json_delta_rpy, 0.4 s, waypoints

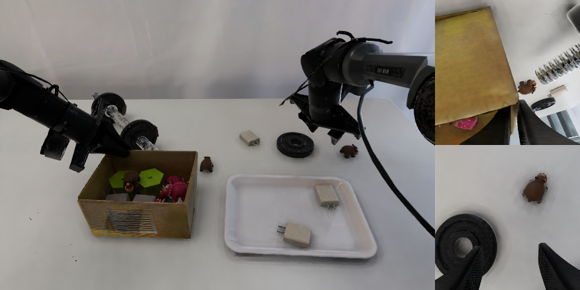R 528 -253 88, 36 -30 -88, -75 -65 -8, 49. L 458 183 95, 17 -66 -73, 96 -5 27, 6. Camera -8 -16 457, 80 1 -60, 0 -100 -1

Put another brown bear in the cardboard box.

{"right": {"position": {"x": 20.2, "y": -65.6, "z": -8.5}, "rotation": {"roll": 0.4, "pitch": 3.0, "yaw": -9.6}, "grip": 0.51}, "left": {"position": {"x": 0.1, "y": -0.1, "z": -0.2}, "rotation": {"roll": 0.1, "pitch": 0.0, "yaw": 0.0}, "grip": 0.01}}
